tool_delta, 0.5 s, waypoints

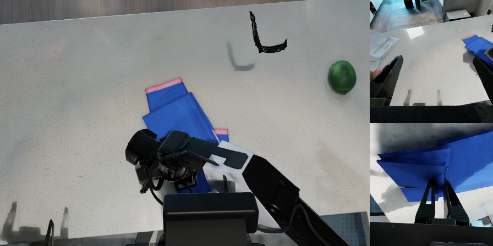R 6 955 140, 16 97 17, -26 -12 96, 12. L -295 741 4, 4 25 97, 99 9 -7, 101. Camera 1014, 0 97 25, 100 0 0

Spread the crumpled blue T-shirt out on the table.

R472507476516538507488
